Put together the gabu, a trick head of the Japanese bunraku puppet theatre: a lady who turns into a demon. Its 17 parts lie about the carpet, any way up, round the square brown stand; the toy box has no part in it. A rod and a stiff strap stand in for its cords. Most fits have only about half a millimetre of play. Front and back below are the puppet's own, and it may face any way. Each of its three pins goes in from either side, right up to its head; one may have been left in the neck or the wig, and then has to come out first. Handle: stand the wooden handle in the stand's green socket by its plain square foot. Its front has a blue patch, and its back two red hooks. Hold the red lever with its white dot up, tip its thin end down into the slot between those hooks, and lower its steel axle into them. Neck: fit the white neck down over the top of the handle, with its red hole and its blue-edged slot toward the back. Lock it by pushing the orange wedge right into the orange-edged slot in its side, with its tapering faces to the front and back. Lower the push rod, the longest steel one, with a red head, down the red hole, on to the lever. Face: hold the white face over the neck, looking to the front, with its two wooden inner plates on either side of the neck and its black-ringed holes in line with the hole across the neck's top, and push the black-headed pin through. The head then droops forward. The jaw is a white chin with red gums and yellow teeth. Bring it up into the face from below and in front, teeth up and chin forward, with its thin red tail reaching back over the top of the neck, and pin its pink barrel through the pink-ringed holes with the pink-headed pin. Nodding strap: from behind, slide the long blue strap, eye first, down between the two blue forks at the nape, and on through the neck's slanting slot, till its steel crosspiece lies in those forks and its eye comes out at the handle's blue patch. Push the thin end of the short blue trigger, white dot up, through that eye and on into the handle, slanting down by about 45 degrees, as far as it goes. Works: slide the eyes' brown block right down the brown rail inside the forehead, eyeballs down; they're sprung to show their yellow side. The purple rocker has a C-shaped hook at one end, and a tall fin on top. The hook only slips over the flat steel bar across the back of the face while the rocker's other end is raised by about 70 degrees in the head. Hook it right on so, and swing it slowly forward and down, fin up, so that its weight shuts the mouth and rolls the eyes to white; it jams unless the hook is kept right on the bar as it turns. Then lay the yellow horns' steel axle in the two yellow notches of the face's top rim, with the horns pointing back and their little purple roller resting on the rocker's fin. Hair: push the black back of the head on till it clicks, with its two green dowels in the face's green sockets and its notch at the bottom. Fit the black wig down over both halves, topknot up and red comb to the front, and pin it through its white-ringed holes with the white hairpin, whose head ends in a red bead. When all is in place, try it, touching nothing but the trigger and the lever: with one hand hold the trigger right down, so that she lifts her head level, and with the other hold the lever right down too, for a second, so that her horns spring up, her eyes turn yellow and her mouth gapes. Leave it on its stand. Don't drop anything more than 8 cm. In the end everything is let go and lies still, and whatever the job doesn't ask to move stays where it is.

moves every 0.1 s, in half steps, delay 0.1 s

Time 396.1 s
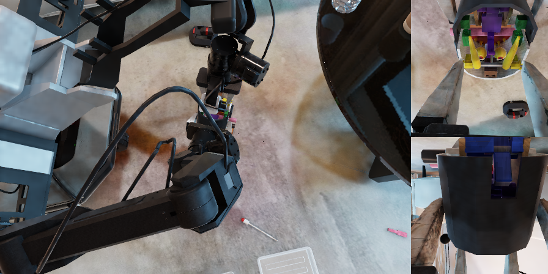C570 R507687332521555581403501524088 L509672340499600491403501525061

R502504510
R502504510
R502506508
R502504508
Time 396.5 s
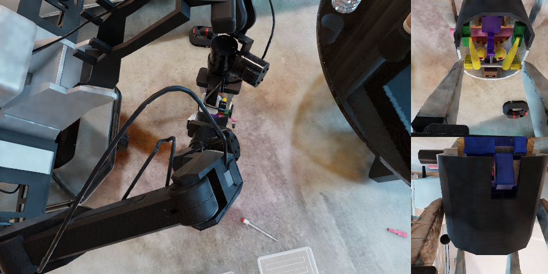C570 R508687334521556581403501524088 L509672340499600491403501525061

R500504506
R500504504
R498504504
R498504504
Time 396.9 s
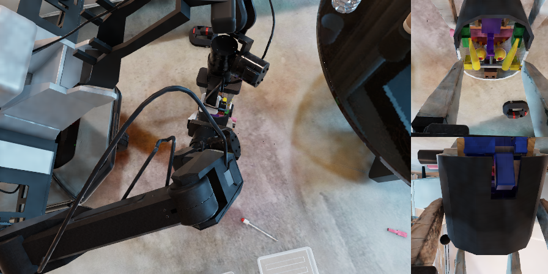C570 R508687334521556581403501524088 L509672340499600491403501525061

R498504504
R498504504
R498504504
R498504504
R498504504
R498504504
R498504504
R498504504
R498504504
R498502502
R496500498
R496500500498500500514
R496500500498500500507
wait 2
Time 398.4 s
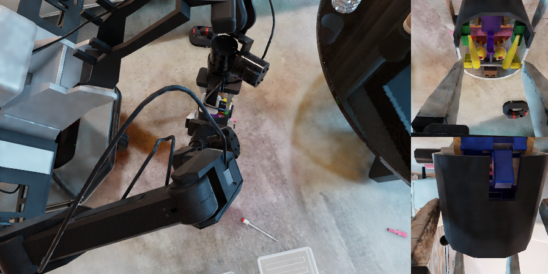C570 R507687335521556580403501524095 L509672340499600491403501525061

hold
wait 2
R500490484
R496482472
R494476462
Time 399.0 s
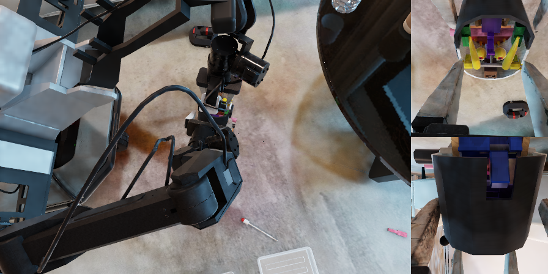C570 R506686333520557580403501524095 L509672340499600491403501525061

R496472458
R498484472
R500494488
hold
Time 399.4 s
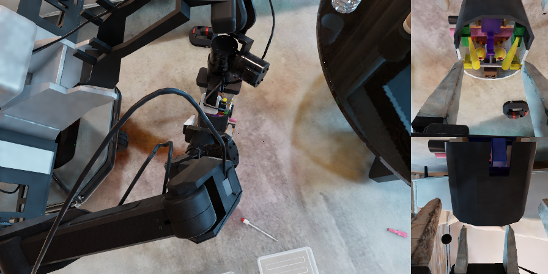C570 R506682328522556580403501525095 L509672340499600491403501525061

R498502496
hold
hold
hold
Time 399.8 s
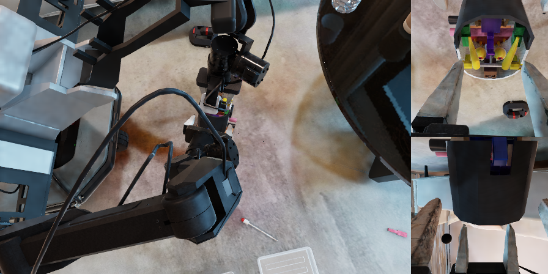C570 R506682328521556580403501525095 L509672340499600491403501525061

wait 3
R500500490 L502504512
R502498480 L504510526
R504500472 L507526556502500502460
R506496472 L513534578502498502460
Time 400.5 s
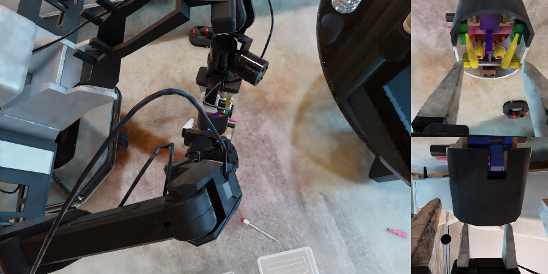C570 R506683324520556580403501524095 L509674344498600490403501526047

R504498482500502500460 L517546594504498502460
R502498492500500500460 L519554598502498500478
R502498500500500500460 L517558566502496498493
R502498500500500500460 L512558532
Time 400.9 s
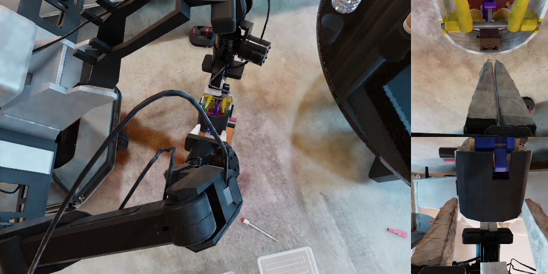C570 R506682322521556580403501524048 L513684360499600491403501525003

R502502502500502500460 L502546496
R504502506500502500475 L496538486
R504504510500500500492 L500522484
R504504512 L502514488
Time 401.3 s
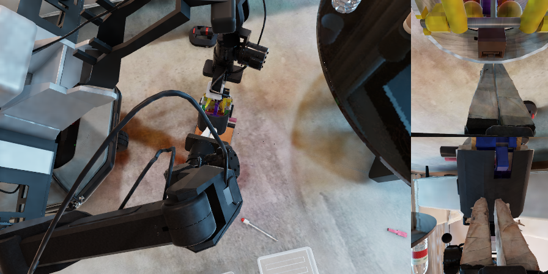C570 R506682322521556580403501524003 L512691359498600492403500525003

R502504512 L500508490
R502502512 L502506494
R500500510 L502504496
R500500508
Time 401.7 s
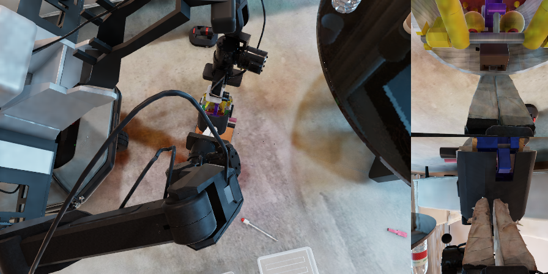C570 R507683323521556580403501524003 L512692357498600491403500525003

R500500506
R500500504
R498500504
R498500504
R500500504
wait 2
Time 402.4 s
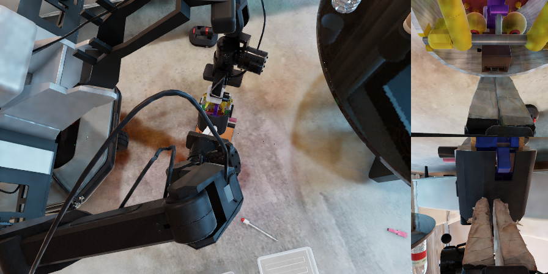C570 R507683324521556580403501524003 L513692357498600491403501525003

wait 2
R500502502 L498500498
R500502504 L498498496
R502502506 L498498494
R502502506 L498498496
R502502506 L498500498
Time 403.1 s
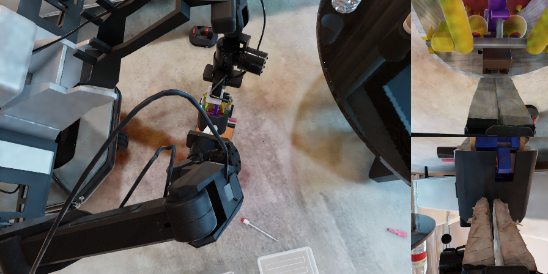C570 R507683325521556580403501524003 L513692356499600491403501525003

R502502506 L498498498
R502502506 L496498496
R500502506 L498498496
R500504506 L496498496
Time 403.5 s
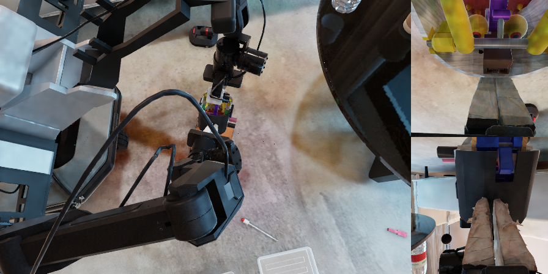C570 R507684326521556580403501524003 L513692357499600492403501525003

R500504506 L496500494
R500504506 L496498494
R500504508 L496498494
R500504508 L496498492
R500504508 L496498492
R500506508 L496498494
R500506508 L496498494
R500504508 L498498494
R500504508 L498498494
R500506508 L498500494
R500504508 L498500494
R500504508 L498500494
R500506508 L498500494
R500504508 L498500494
R500504508 L498500496
R500506508 L498500496
R500506508 L498500494
R500504508 L498500494
R500506508 L498500494
R500506508 L498500496
R496504504 L496498492
R494504500502498500500 L496498488496502502500
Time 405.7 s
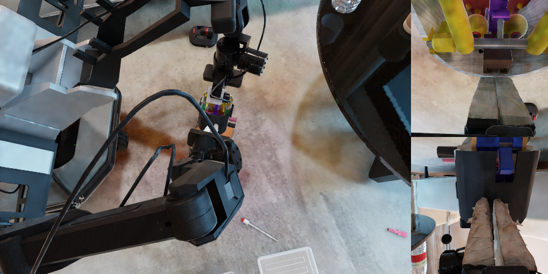C570 R508684326521556580403501524003 L513692357499600493403501525003

R494502496 L498498492
R496500494 L498500498
R496496494 L500502504
R496496494 L502504508
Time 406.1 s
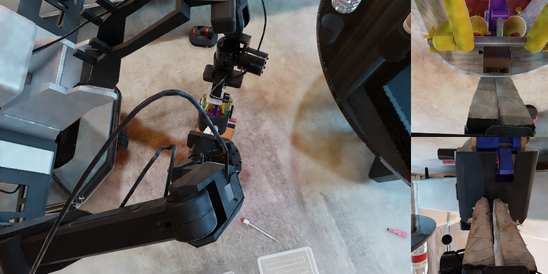C570 R507684324520557580403500524003 L512691355498599490403501525003

R496492490 L504500518
R496490488 L506498526
R498490486 L510484534506498498500
R500492482 L514474542508498498500
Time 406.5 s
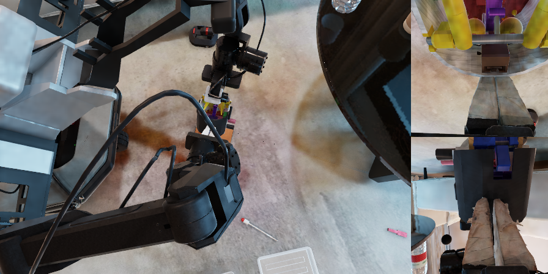C570 R506683324519556581403499524003 L511690355496599487404500527003

R502494482 L518462544508496496500
R500496484 L516458544508494496500
R500494486 L512464540508496496500
R502496488 L514470536508496496500
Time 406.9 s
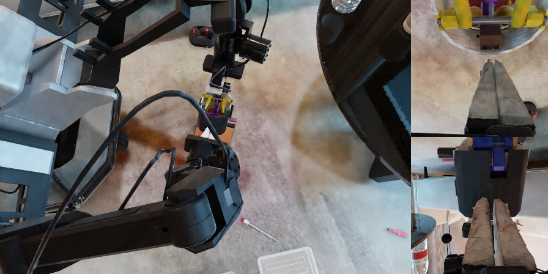C570 R505682321519556580403499524003 L512682358497599486404501527003

R504498492 L512482532510496498500
R502498494 L512492530510496498500
R502498494 L514498526508496496500
R502498494 L514502526508496496500
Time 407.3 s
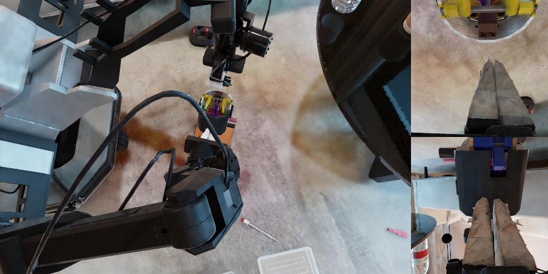C570 R505682321519556580403499524003 L512679359496599487404500527003

R502498496 L512504526508496496500
R502498496 L512504524508496496500
L512504524508496496500
L512504526508498498500
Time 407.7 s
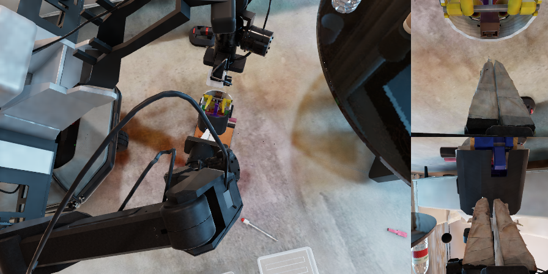C570 R506682320520556580403500524003 L513678360497599487404501526003

L508504520506498498500
L506502512
L504500506
L502502504
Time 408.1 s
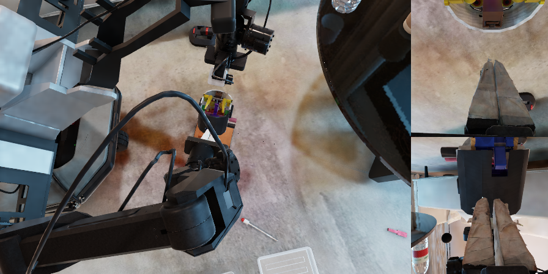C570 R506682320520556580403500524003 L514679362498599490403501525003

hold
hold
hold
hold
L498508514500492502534
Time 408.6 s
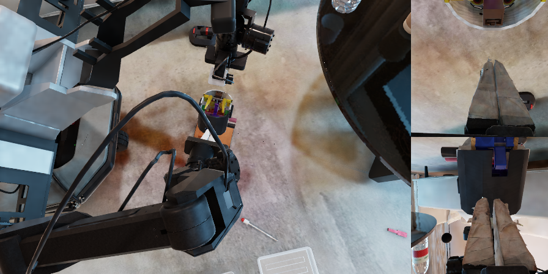C570 R506682320520556580403500524003 L514679362498599490403501525003

L496516526500482504534
L495536560504464508520
L493552586506450510500
L485566614510440514500
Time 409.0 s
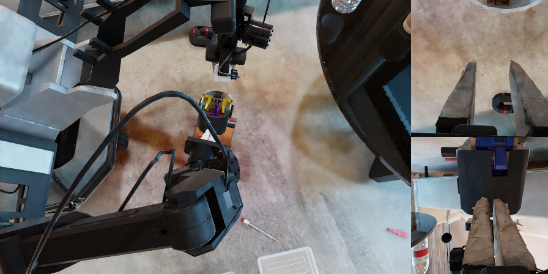C570 R506682320520556580403500524003 L514685372497600491400497501035

L479572624512434514500
L479572632512432512500
L475572632510432512500
L474566636510432510500
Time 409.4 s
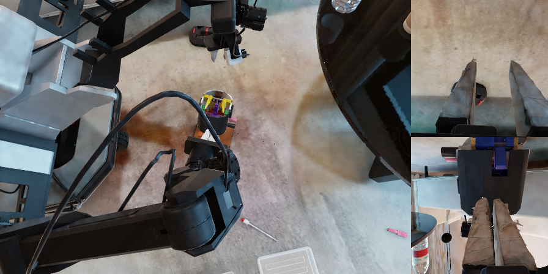C570 R506682320520556580403500524003 L511698396493600494412490453035

L474560638510432506500
L472554640510432504500
L472550640510434502500
L472546642510436498500
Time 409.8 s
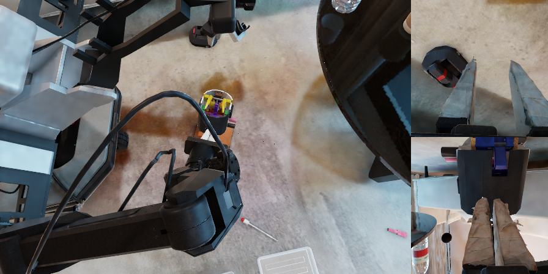C570 R506682320520556580403500524003 L508709423494600496445493416035

L472542642508438496500
L473542630506448494500
L475546620506454492500
L485554572504474496500
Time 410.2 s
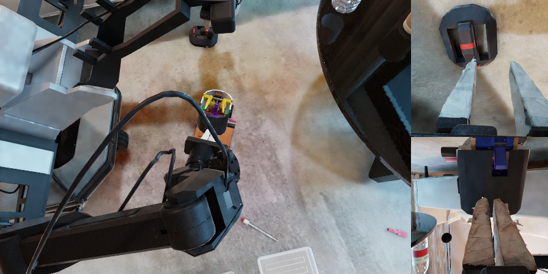C570 R506682320520556580403500524003 L503718448500600498482498402035

L490562530504492500500
L498550498
L500534492
L500520494
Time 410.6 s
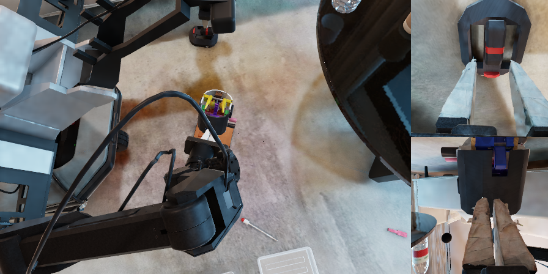C570 R506682320520556580403500524003 L501727452499600500486500401035

L504512496
L502506494
L502502494
L500502494
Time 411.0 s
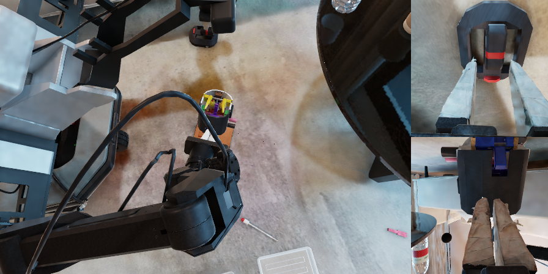C570 R506682320520556580403500524003 L502728452500600500486500401035

L500502494
L500504494
L500502496
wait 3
L500514500
L500528500
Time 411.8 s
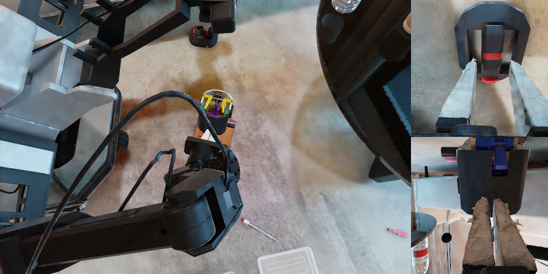C570 R506682320520556580403500524003 L502729452500600500486500401035

L500542498500498500500
L500546498
L500536498
L500524500
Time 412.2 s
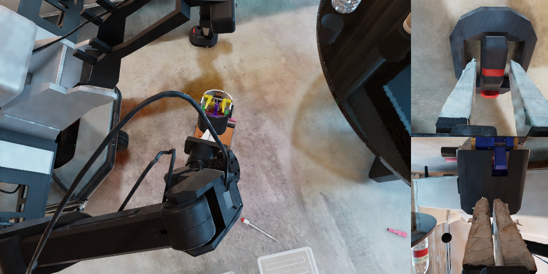C570 R506682320520556580403500524003 L502737452500600499487499401035

L500512502
L502508500
L502504500500500500465
L502502500500500500465
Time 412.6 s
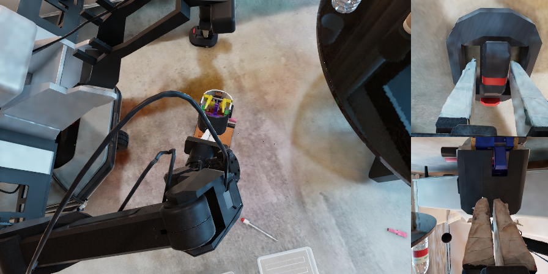C570 R506682320520556580403500524003 L502738452500600500487500401027

L502500500500500500475
L502500500500500500474
L500500500500500500474
hold
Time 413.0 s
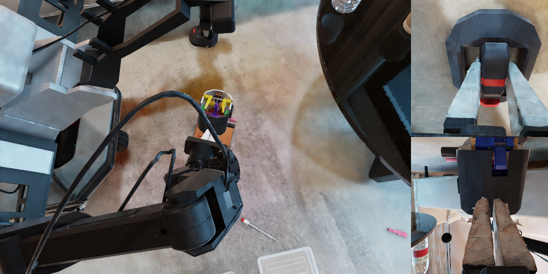C570 R506682320520556580403500524003 L502738452500600500487500401027

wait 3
L500500500500500500514
L500500500500500500511
L500500500500500500508
hold
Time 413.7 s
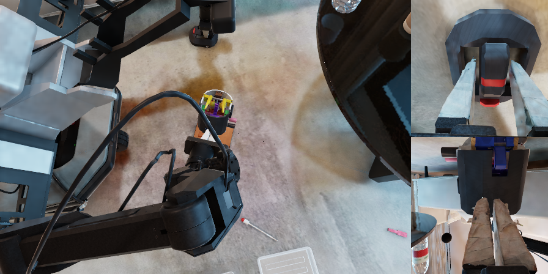C570 R506682320520556580403500524003 L502738452500600500487500401036

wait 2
L502486500
L502474502500502498500
L502458502
L500450504
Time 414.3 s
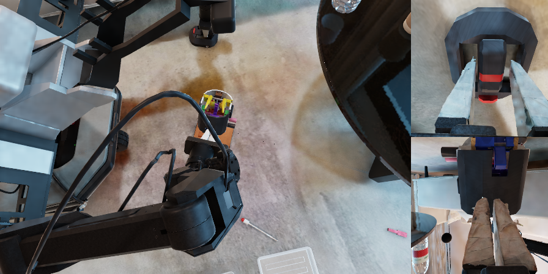C570 R506682320520556580403500524003 L502735451500600500487500401036

L500458504
L500470504
L500482502
L498488504
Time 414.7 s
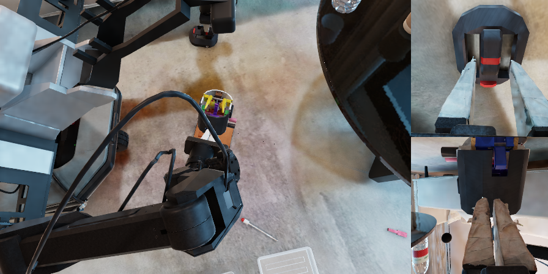C570 R506682320520556580403500524003 L503729451501600500487500401036

L498492504
L498496504
L500496502
hold
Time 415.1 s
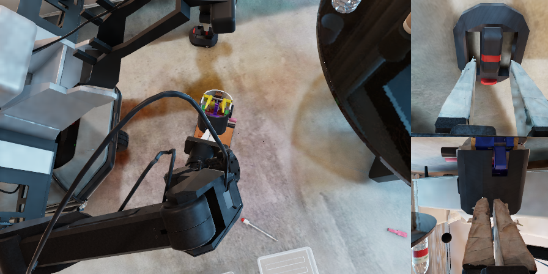C570 R506682320520556580403500524003 L502728452501600500487500401036

L498496502
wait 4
L500500500
L502498500500498502500
hold
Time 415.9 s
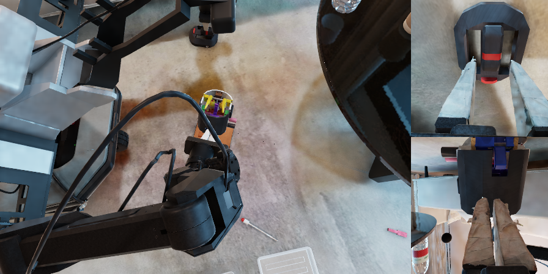C570 R506682320520556580403500524003 L501728452500600500487500401036

hold
L504500500
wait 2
L502516500
L500532500
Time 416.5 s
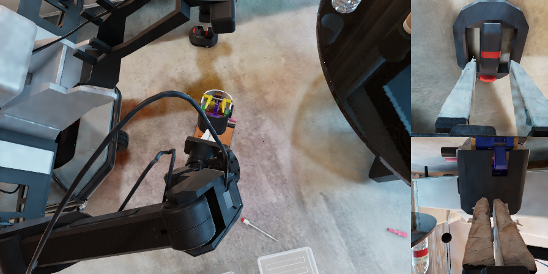C570 R506682320520556580403500524003 L503728452501600500487500401036

L498544500
L494552496
L496540496
L496526494
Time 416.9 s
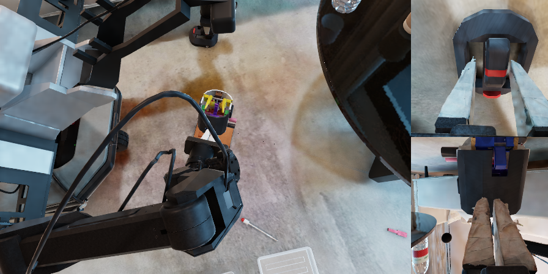C570 R506682320520556580403500524003 L503736452500600500487500401036

L496516496
L498510496
L500506498500500500464
L498504496500500500464
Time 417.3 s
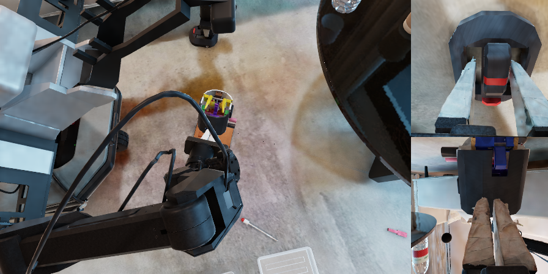C570 R506682320520556580403500524003 L503738452500600500487500401022

L498504496500500500479
L498504496500500500479
L500504496500500500479
L500504498
L498504498
L498504498
L498504498
L498502498
L498502498
L498504498
L498502498
L498502498
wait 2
L498502498
L498502498
R510496488498502502540 L500484500
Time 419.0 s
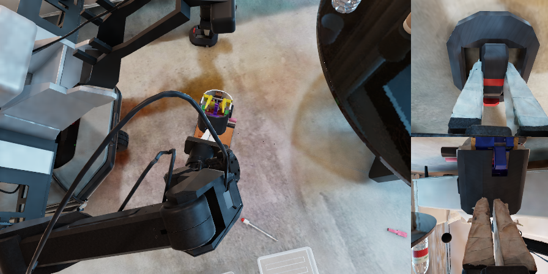C570 R506682320520556580403500524003 L503738452501600500487500401022

R520492474494502508540 L502466500
R532486460492504510540 L508444474498508502490
R543478452490506508535 L521426452500518502490
R536482462492504506522 L529418414496528504490
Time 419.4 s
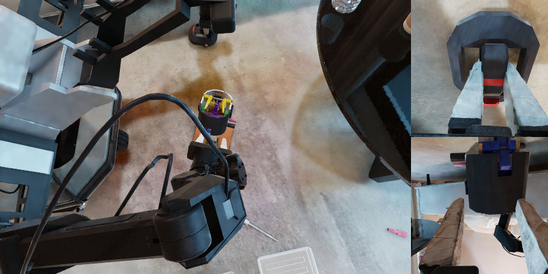C570 R509680313517562577403495525062 L503730448499600500481500402022

R526488476496502504508 L529420386492536506490
R514494488 L523420374490540506490
R506498492498502502500 L519418374490542506490
R504500496 L511416378490544506490
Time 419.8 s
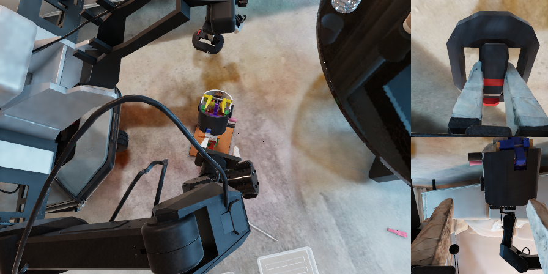C570 R512678310516563576404494526070 L508716424494600496455494411022

L509416378488546504490
L505412380486548502490
L503408382486550500490
L501404384484552498490
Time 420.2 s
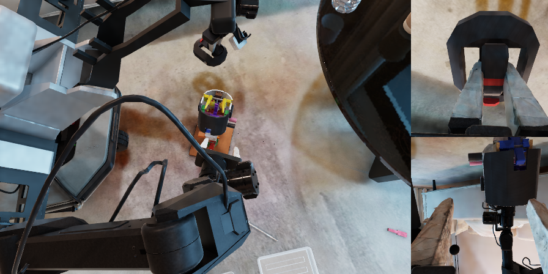C570 R512678310516563576404494526070 L508700401490599492427487433022

L499404386482554498490
L499402388482556496490
L503400388480556492490
L505400388478558488490
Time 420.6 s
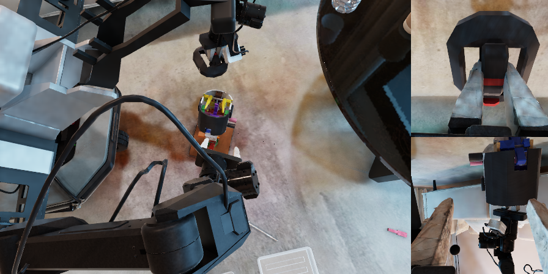C570 R513678310517563575404494526070 L507683378487598485406483469022

L505400388476558486490
L505408384476554484490
L507416384474552482490
L507444396478540484490
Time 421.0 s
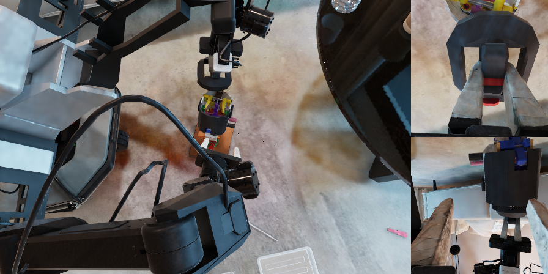C570 R513678310517563575404494526070 L509665356491596473401494511022

L507468412482528486490
L497506446490516494490
L496532474496506500490
L496534492
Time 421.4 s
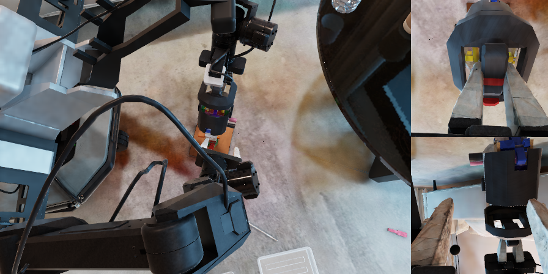C570 R513678310517563575404494526070 L509664342493594467403502524022

L496526500
L498514502
L502506504
L502502506
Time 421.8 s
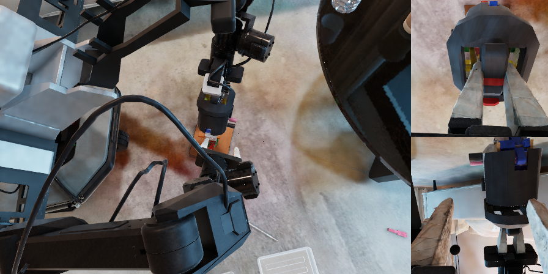C570 R513678310517563575404494526070 L508668341493594467403501524022

L500500506
L500500508
L502498508
L502498508
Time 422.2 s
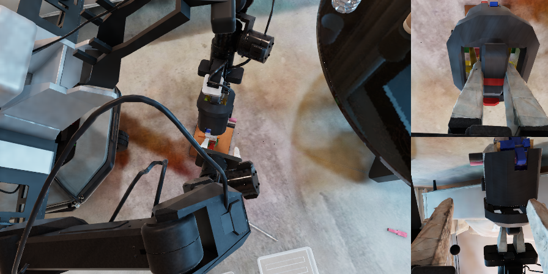C570 R513678310517563575404494526070 L508669341493594467403501524022

L502498506
hold
hold
hold
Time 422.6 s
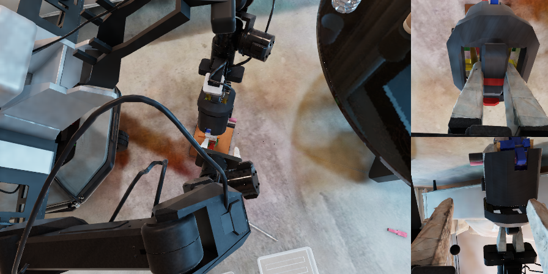C570 R513678309517563575404494526070 L509669342492594467403501524022

hold
L502506498502498500490
L502512496
L498514494
L496514494
L498508496
L500504498
hold
